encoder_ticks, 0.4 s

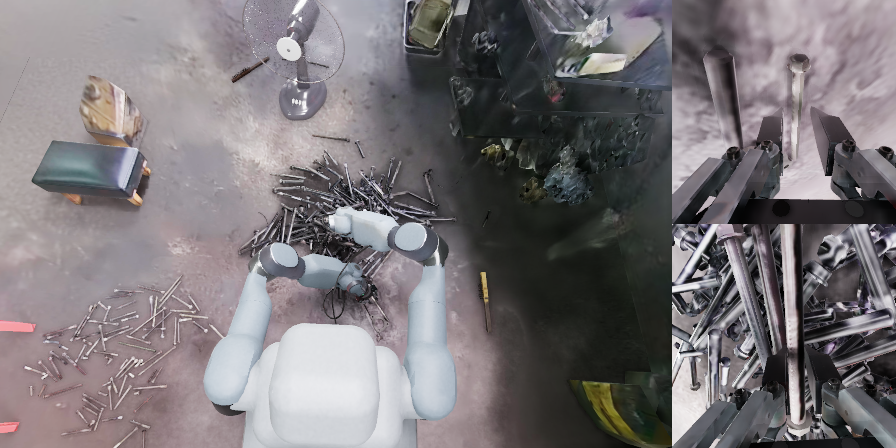R joints 19 86 -104 60 -132 32 14, 625 -16 152, 41 4 -91, -90 -15 -41, 14. L joints -1 -92 104 -63 164 2 -22, 299 -161 25, -16 -40 -90, 54 -80 26, 21. Camera 56 -19 1564, 36 2 -93, 4 -100 -1
2267,3025,866,2729,548,2415,2210,14,2039,1007,3232,1330,3911,2068,1798,21

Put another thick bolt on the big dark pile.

2241,3023,890,2711,508,2419,2225,27,2077,1006,3202,1367,3943,2077,1785,0
